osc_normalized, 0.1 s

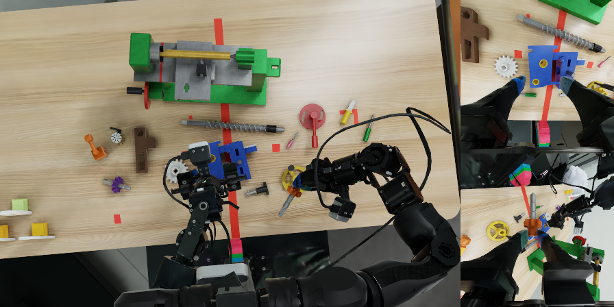R 203 -149 165, -15 76 -63, 21 65 73, 15. L 256 38 77, 41 -5 -91, 11 -99 11, 64. Camera 175 0 1470, 8 -1 -100, -9 -100 0

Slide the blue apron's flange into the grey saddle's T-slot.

[0.000, 0.000, 0.000, 0.000, 0.000, 0.000, 1.00, 0.012, 0.007, -0.032, 0.000, 0.000, 0.000, -0.37]
